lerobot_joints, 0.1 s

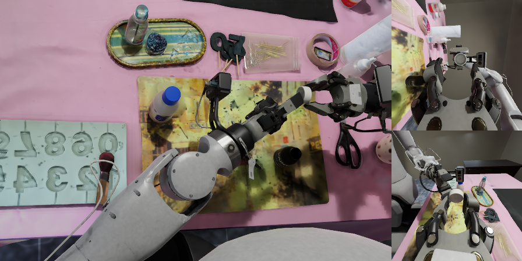R joints 11 -36 -60 -74 -56 -36 -82, 365 -216 213, 2 100 -1, 100 -2 -1, 32. L joints 78 -82 -39 -96 -6 -1 -7, 348 -172 208, 53 -85 -1, -2 -2 100, 62. Camera 157 210 849, 21 -29 -93, -8 -96 28
{"right_j1.pos": 10.5, "right_j2.pos": -35.9, "right_j3.pos": -60.5, "right_j4.pos": -74.0, "right_j5.pos": -55.7, "right_j6.pos": -35.8, "right_j7.pos": -82.2, "right_grip.pos": 26, "left_j1.pos": 78.2, "left_j2.pos": -81.6, "left_j3.pos": -38.7, "left_j4.pos": -96.2, "left_j5.pos": -5.8, "left_j6.pos": -0.7, "left_j7.pos": -6.8, "left_grip.pos": 52}

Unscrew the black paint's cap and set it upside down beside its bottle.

{"right_j1.pos": 7.9, "right_j2.pos": -36.3, "right_j3.pos": -57.2, "right_j4.pos": -72.2, "right_j5.pos": -57.5, "right_j6.pos": -36.5, "right_j7.pos": -82.9, "right_grip.pos": 17, "left_j1.pos": 76.2, "left_j2.pos": -84.9, "left_j3.pos": -38.9, "left_j4.pos": -92.8, "left_j5.pos": -6.5, "left_j6.pos": 0.0, "left_j7.pos": -7.1, "left_grip.pos": 51}
